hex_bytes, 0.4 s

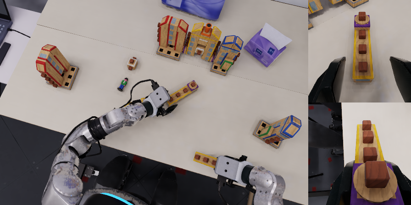R 197 748 27, -47 84 27, 33 -11 94, 31. L 57 788 250, 74 50 45, 52 0 -85, 55. Camera 857, 0 96 29, 100 0 0

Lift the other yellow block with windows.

6B384D73D89B5DC527FFF801805802800800800538
